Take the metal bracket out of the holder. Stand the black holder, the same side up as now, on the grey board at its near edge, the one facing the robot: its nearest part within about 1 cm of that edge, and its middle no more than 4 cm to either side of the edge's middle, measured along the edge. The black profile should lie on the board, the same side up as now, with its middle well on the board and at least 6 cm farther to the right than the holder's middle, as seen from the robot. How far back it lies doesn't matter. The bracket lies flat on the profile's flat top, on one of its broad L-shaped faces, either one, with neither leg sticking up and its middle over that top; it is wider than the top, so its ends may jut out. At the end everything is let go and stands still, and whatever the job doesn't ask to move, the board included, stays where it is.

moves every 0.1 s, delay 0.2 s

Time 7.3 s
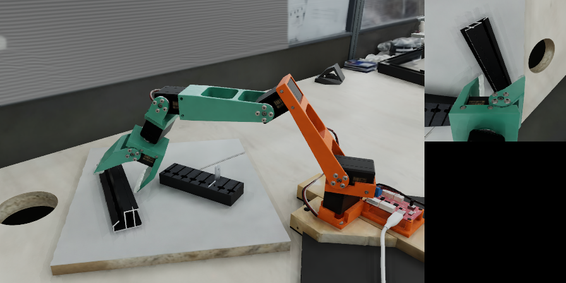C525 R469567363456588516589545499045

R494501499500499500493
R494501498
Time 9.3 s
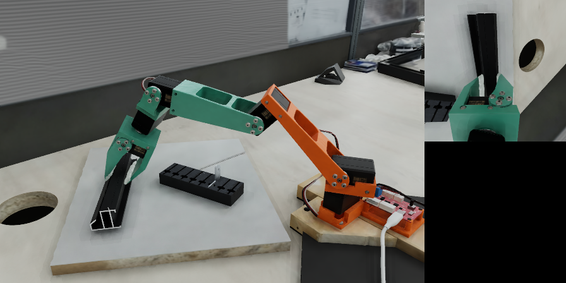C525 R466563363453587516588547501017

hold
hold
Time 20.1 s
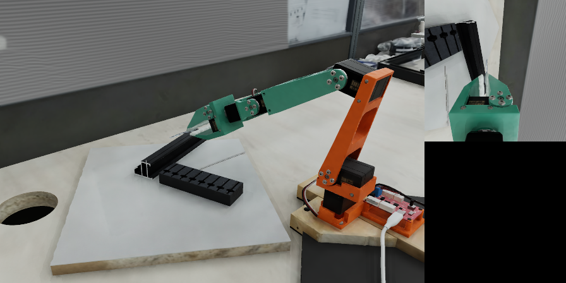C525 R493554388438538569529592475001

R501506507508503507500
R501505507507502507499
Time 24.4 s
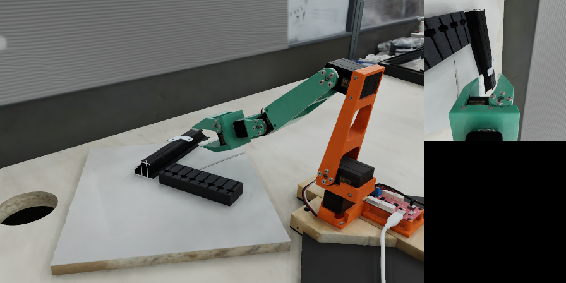C525 R497558387443545569532589468020

R497496494499490483507
R497496493500489484505
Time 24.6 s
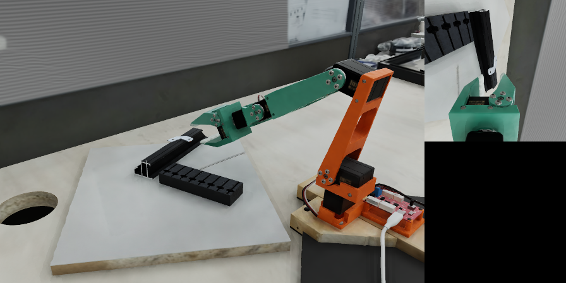C525 R496557387446554565544583467024

R497498493501488484507
R497498493501487485505
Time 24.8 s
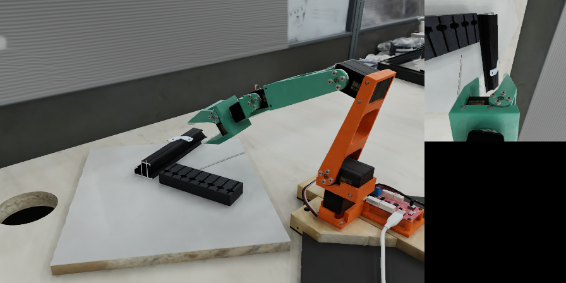C525 R496557386448559561553579468027

R497499492501486485507
R497499492501486485505
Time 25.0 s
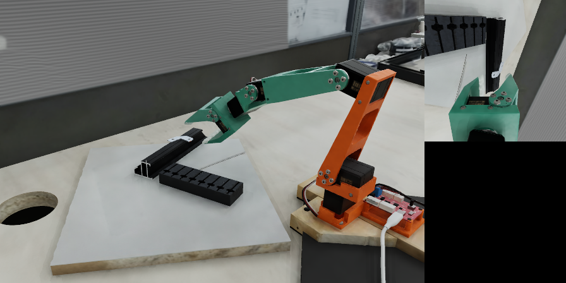C525 R496556384450566557565571475031

R498501492501485485506
R498502492500485485500
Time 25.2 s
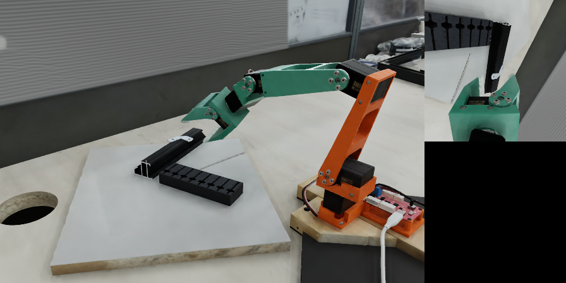C525 R495555383452569554572566480034

R498503492500485486505
R498503492500485486500
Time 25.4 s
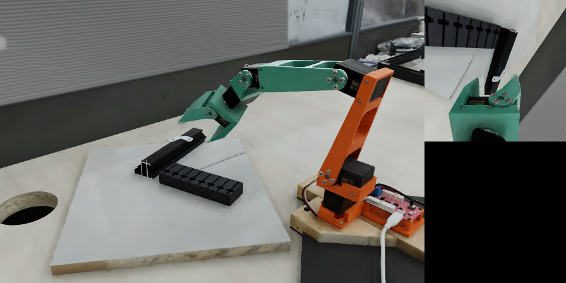C525 R495556382455575548582556489038

R499504491499484486500
R499504491499484486500
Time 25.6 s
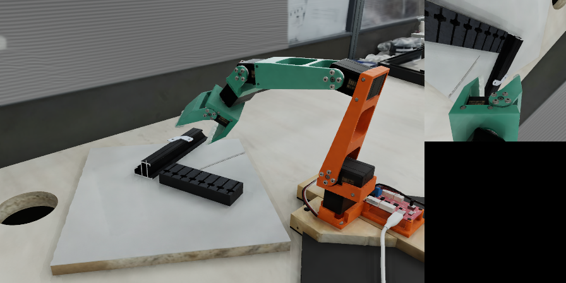C525 R495556380458579544588548497041

R500504492499484487500
R500504492499483487500
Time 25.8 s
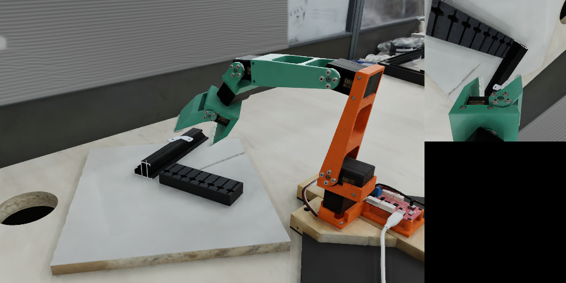C525 R494557379461584539592540506041

R500504492499483487505
R500504491499483488505
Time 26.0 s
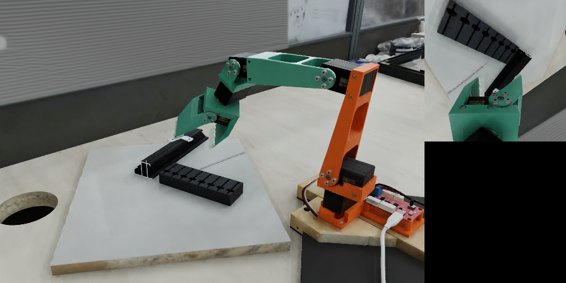C525 R495558377465587534594531515041

R500504491498483488500
R500505491498482488500
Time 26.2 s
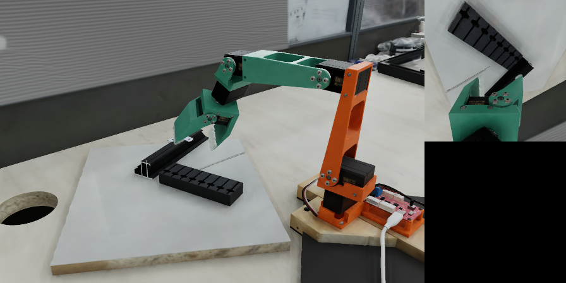C525 R495559376468590531594526523044

R501505492498482489500
R501504492497482489500
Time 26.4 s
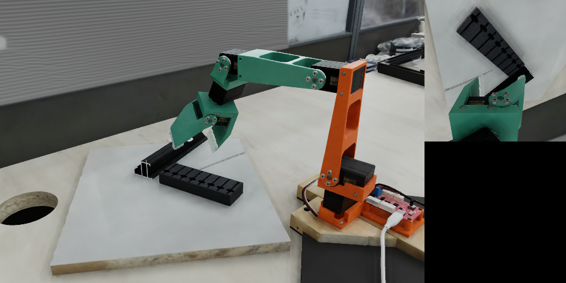C525 R495559375472592526593519533045

R501504492497482489500
R501504491497482490500
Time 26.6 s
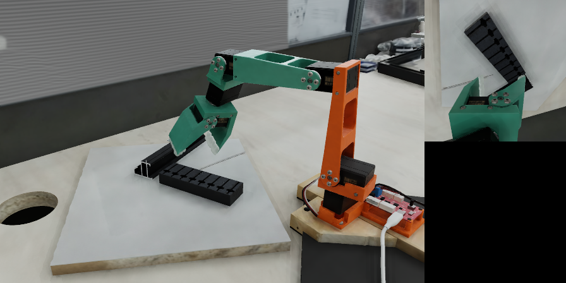C525 R495561373478595520588511545045

R502505491496482490500
R502505492496481490500
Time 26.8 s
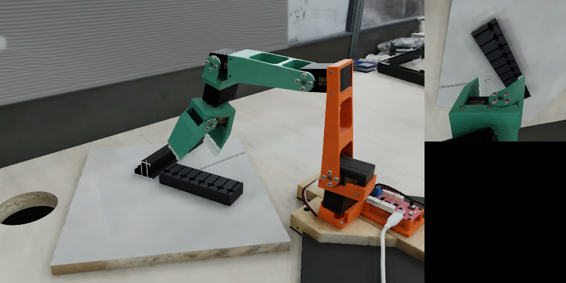C525 R495561372481597517585507553045

R502503495498488494500
R502502495498489495500
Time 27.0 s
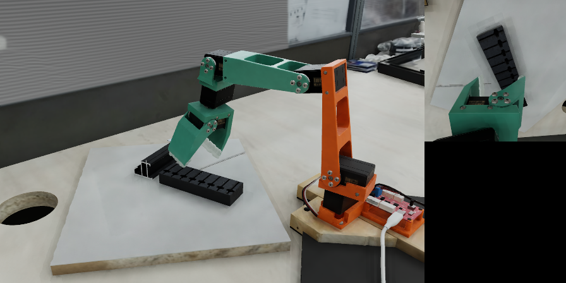C525 R496562370488599511576502565045

R502503493496484492500
R501503494497488494500
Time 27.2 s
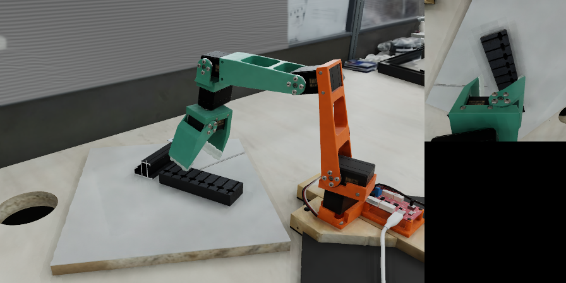C525 R496563369490599510573501569045

R502503494497488494500
R503503493495484492500
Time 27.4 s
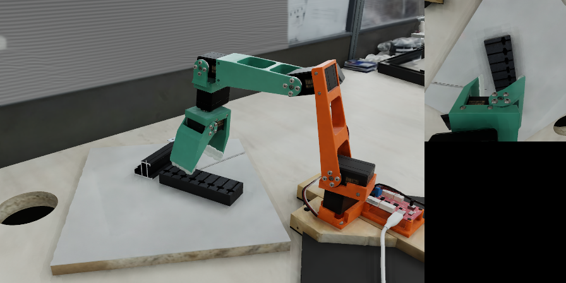C525 R496563369493600507568499574045

R502502495497488495500
R500501498499495498500
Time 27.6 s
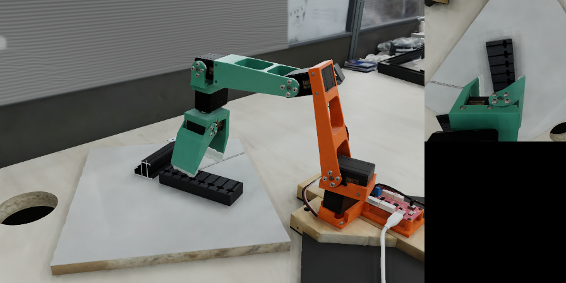C525 R497564368497600504561499579045

R500500498499497499500
hold
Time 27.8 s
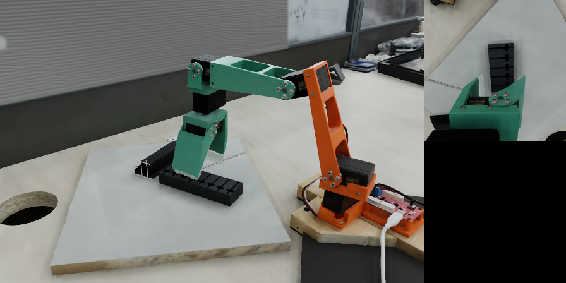C525 R497564367499600503557498582045

hold
hold
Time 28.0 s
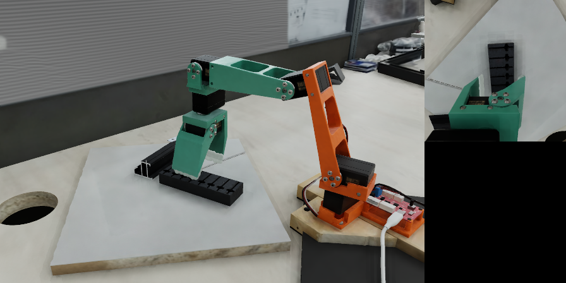C525 R497564367499600502557498582045

hold
hold
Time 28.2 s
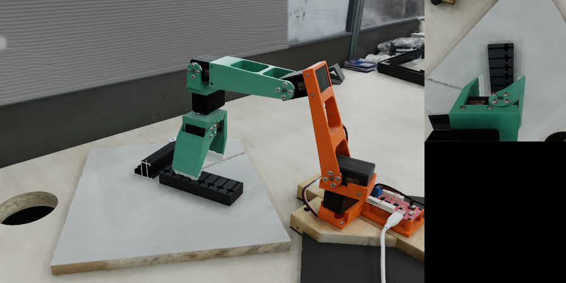C525 R497564367500600502556498583045

hold
hold
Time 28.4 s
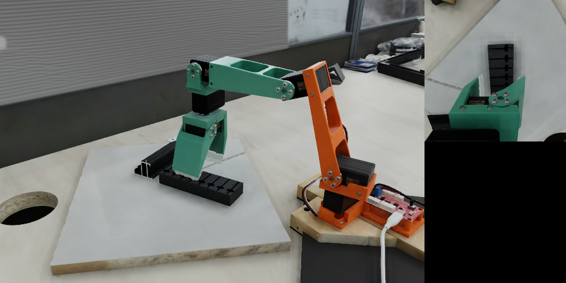C525 R497564367500600502556498583045

R500507501
R499514501
R500515500500500500500
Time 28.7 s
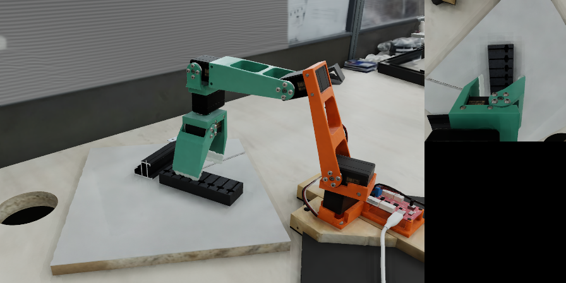C525 R497564367500600502555498583045

R501514499
R500508499
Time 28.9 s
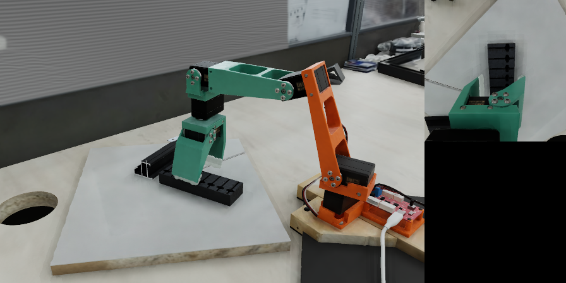C525 R496567367500600502555498583045

R499504498500499500500
R499503496500498500500
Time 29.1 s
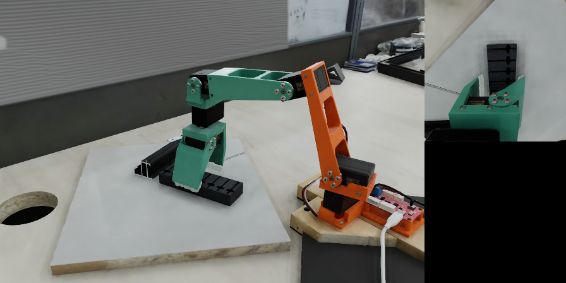C525 R496569367500600502555498584045

R500503497500498500475
R500502499500499500475
